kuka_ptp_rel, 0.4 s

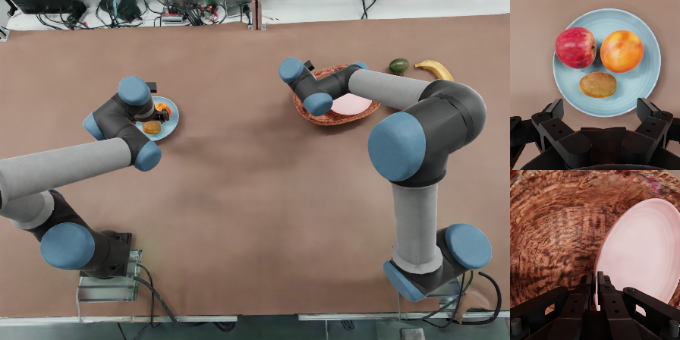R joints -152 -53 92 -124 -122 9, 567 -228 58, 18 -51 -84, 29 -79 54, 5. L joints -222 -87 131 -135 -71 -49, 448 409 122, 23 24 -94, 14 -97 -21, 85. Camera -101 4 1053, 36 3 -93, 0 -100 -3

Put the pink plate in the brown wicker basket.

R: PTP_REL {A1 -0.04, A2 0.25, A3 -0.02, A4 -0.25, A5 0.00, A6 -0.05}
R: GRIP(0.0)
L: GRIP(84.7)
